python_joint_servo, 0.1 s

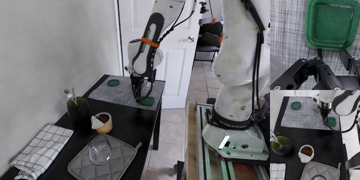R joints -40 23 11 -141 -18 164 -20, 414 -209 19, -2 -1 -100, -12 99 0, 36. Camera 184 503 559, 28 -79 -54, -95 -31 -4
arm.servo_j([-0.704, 0.404, 0.190, -2.467, -0.310, 2.856, -0.356])
arm.gripper.move(0.036)

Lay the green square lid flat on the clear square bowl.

arm.servo_j([-0.794, 0.377, 0.232, -2.559, -0.349, 2.930, -0.543])
